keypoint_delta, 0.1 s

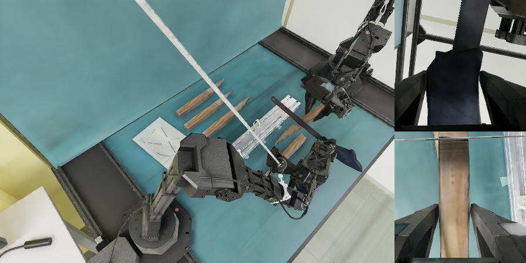R 358 631 490, -22 96 -15, -56 0 83, 27. L 372 621 367, 64 8 77, -11 -98 19, 45. Camera 792, 0 83 56, 100 0 0

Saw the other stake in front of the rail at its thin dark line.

R500501502484498520514498475 L507505463521548477510460494
